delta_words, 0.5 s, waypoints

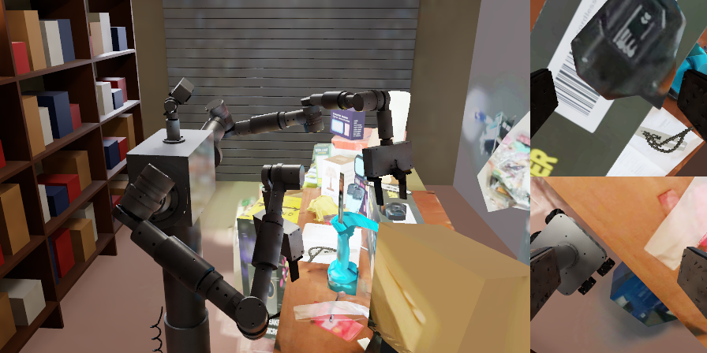R 53 671 1089, 16 98 12, 62 0 -79, 78. L 380 525 1252, 13 97 -19, -90 4 -43, 78. Base. Head 12 42. Camera 781, 0 34 94, 100 0 0

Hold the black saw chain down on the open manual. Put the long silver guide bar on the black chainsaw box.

R right 0 close 1 L right 1 up 18 away 1 tipaway 0 B500500500 E500500
